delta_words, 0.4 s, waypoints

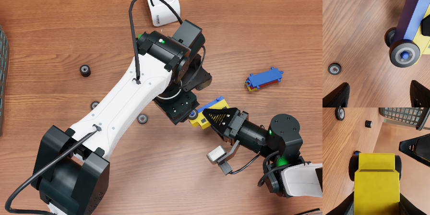R 124 794 263, -82 19 54, -23 -97 -1, 31. L 44 762 262, 18 98 -8, 64 -18 -75, 55. Camera 916, 2 94 33, 100 -2 0

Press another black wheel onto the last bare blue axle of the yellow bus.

R right 2 down 5 near 3 tipnear 1 cw 1 close 31 L left 53 down 10 away 19 tipaway 3 ccw 7 tipleft 5 open 1
